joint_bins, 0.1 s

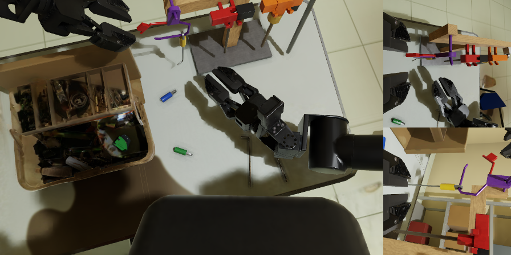R joints -36 -60 91 -113 -39 -24 -40, 434 -98 95, 88 46 -14, 47 -88 6, 11. L joints -88 49 -74 -100 43 44 -61, 501 73 272, 3 -65 -76, -100 0 -4, 33. Camera 156 24 780, 23 -5 -97, -23 -97 0

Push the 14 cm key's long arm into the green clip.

128 128 128 128 128 128 128 37 127 129 127 124 126 128 128 103
